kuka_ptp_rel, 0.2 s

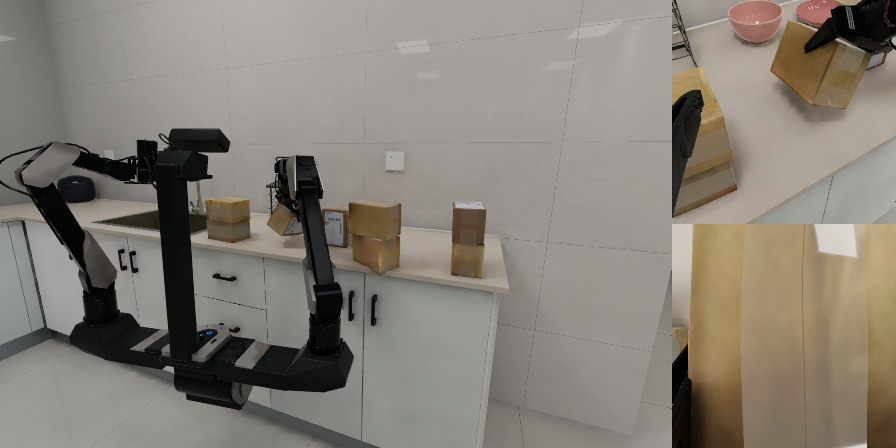R joints 33 126 -121 44 -11 57, 457 -90 124, 65 19 -73, -30 -83 -48, 78. L joints -25 69 -50 -16 -17 4, 286 155 280, 74 -67 -8, -67 -74 -1, 106. Camera -737 -523 371, 95 20 -22, 21 -98 0

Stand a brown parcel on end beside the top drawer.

R: PTP_REL {A1 -1.14, A2 -0.23, A3 -0.44, A4 -0.37, A5 3.79, A6 6.44}
R: GRIP(62.0)
